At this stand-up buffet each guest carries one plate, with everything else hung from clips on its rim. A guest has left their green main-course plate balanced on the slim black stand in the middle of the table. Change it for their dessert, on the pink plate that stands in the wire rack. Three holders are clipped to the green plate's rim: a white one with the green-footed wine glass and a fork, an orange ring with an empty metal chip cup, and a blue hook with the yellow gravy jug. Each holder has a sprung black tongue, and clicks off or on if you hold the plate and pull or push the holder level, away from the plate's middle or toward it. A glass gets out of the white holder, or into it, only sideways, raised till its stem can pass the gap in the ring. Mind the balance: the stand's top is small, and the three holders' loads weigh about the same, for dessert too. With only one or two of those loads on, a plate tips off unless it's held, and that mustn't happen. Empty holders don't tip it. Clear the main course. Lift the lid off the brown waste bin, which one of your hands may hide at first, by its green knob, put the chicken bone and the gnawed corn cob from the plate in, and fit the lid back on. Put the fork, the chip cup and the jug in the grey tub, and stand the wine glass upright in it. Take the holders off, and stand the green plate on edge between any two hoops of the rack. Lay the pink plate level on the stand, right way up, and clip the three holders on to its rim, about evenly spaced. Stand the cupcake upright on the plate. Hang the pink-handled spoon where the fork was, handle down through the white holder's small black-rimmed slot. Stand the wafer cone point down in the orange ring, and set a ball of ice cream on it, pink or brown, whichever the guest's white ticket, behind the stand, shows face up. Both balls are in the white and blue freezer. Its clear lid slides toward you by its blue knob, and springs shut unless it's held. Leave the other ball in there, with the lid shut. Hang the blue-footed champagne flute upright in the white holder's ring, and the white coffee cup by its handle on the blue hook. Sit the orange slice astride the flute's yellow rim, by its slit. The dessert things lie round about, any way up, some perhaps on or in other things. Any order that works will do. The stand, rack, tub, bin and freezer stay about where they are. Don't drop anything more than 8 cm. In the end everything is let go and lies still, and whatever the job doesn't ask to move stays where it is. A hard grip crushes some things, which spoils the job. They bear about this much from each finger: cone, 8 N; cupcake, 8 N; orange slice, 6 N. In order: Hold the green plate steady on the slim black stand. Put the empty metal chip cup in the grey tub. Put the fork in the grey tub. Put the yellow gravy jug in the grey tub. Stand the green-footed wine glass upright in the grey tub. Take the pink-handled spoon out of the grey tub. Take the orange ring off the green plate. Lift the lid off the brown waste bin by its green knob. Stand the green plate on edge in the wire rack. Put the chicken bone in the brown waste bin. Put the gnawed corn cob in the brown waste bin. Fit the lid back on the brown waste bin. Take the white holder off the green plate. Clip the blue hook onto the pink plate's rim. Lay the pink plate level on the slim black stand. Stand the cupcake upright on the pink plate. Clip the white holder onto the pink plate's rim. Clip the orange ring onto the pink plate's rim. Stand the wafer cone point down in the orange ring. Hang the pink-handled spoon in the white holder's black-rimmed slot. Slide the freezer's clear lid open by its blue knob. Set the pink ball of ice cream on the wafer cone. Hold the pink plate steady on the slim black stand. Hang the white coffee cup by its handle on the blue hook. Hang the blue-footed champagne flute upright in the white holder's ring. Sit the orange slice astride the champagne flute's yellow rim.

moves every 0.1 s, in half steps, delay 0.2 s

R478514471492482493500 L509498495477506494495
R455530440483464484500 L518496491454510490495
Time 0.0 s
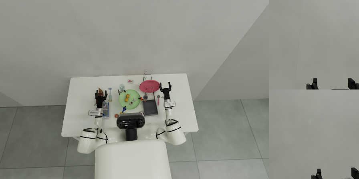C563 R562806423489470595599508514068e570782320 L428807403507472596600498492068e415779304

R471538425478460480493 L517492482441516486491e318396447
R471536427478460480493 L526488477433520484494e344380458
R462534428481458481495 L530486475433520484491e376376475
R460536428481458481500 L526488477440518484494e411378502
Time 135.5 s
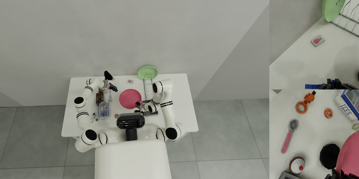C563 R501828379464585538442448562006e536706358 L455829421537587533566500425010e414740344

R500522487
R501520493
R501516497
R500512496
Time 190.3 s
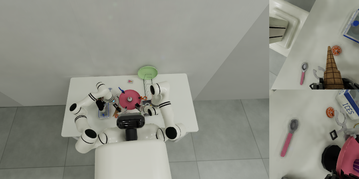C563 R501834377464584540442446561006e533713359 L469813367529596497451518586042e408748338

L589448548512504476500
L591452549512502476500
L593452548513502477500
L593454548513502477500
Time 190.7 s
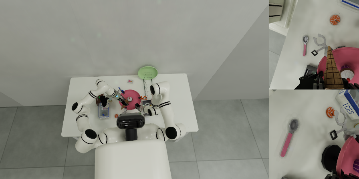C563 R501834377464584540442446561006e533713359 L486802377546589505457517589042e413748341

L594454550512502476500
L592470551515504474500
L592484551519506472500
L578518545522508468500
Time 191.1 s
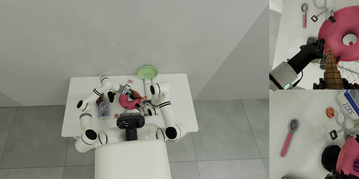C563 R501834377464584540442446561006e533713359 L505794388560579512463514592042e420750343

L565542542522508465500
L549576537522508465500
L547588534526510464500
L525560516511502478500
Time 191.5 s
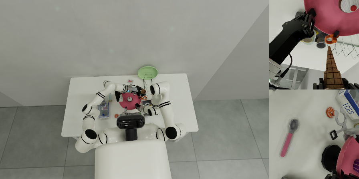C563 R501834377464584540442446561006e533713359 L520801397578559520475501597042e426759338

L510516502495494491500
L502492504
L497498504
hold
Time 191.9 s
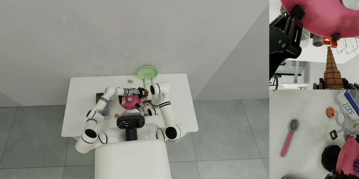C563 R501834377464584540442446561006e533713359 L523809399584551521475500597042e430766334

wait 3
L501506497500504504500
L502514495499510507500
L503524494498508505500
L503532496
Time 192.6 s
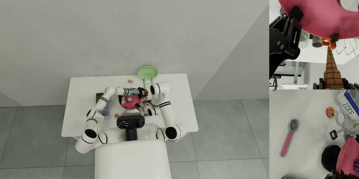C563 R501834377464584540442446561006e533713359 L523810399583553519478499598042e431766334

L503538496
L504538498
L504538498
L505536497e509496504
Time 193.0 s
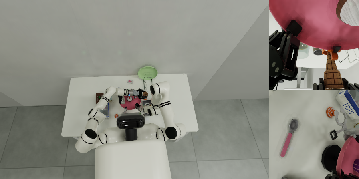C563 R501834377464584540442446561006e533713359 L522818399582554518479499598042e433765335

L504526498e505494504
L500518500
L502510499
L505502497
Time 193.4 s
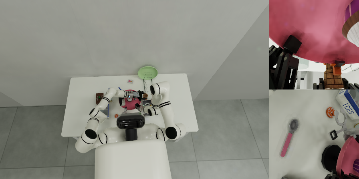C563 R501834377464584540442446561006e533713359 L522824399582554518479500598042e435765336

L504498498
L504498498
hold
hold
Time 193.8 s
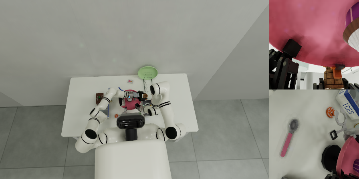C563 R501834377464584540442446561006e533713359 L522824398583554518479500598042e436765336

hold
hold
L500500500501500502506
L500500500500500500506
hold
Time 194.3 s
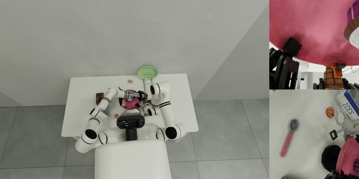C563 R501834377464584540442446561006e533713359 L523824398582554518479500598043e436765336

hold
hold
hold
L482488496
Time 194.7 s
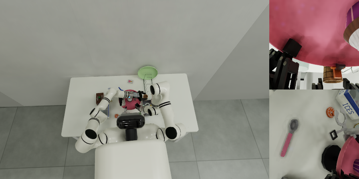C563 R501834377464584540442446561006e533713359 L522824398582554518479500598047e434765335

L465476494
L449476493498496501500
L449474489496494500500
L459474486484486495500
L467474486475478491500
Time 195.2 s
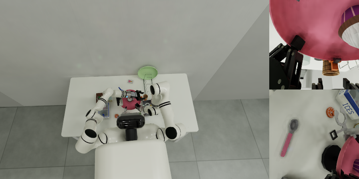C563 R501834377464584540442446561006e533713359 L515818396583553518477502597047e427767332

L474470480467472488500
L473468478461468487500e449506468
L473468478461466487500e451506467
L471468479460466485500
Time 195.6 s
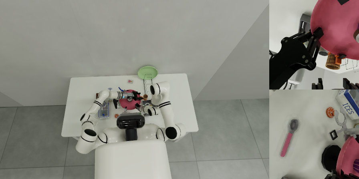C563 R501834377464584540442446561006e533713359 L511811392584550522459530586047e418769326

L472474477461468487495
L470480473459466488495
L470486468459468486500
L470494464459470486500
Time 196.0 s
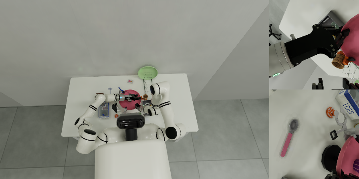C563 R501834377464584540442446561006e533713359 L506804386583549528445560559043e410771319

L470504460456470485500
L469510455456472485500
L468520449454472486500
L469524446453472484500
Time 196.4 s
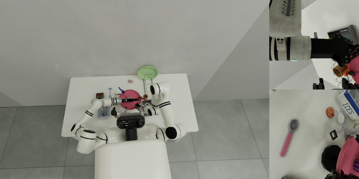C563 R501834377464584540442446561006e533713359 L500803378582548530445581522043e405774308

L470530443453474484495e501520429
L471532441453474484495e505518427
L472530443452474482500
L472532443452474482500
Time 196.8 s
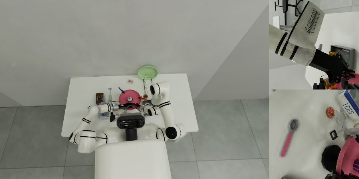C563 R501834377464584540442446561006e533713359 L494808366582549529455587482039e404776295

L472536447452472482500
L471540450450472483500
L472546456450472483500
L472550460451472485500
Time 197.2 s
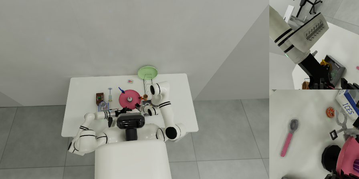C563 R501834377464584540442446561006e533713359 L489815356583548529474579444038e405777282

L472554465450472483495
L474556468452472482495
L473560474453470484500
L475562479451470485500
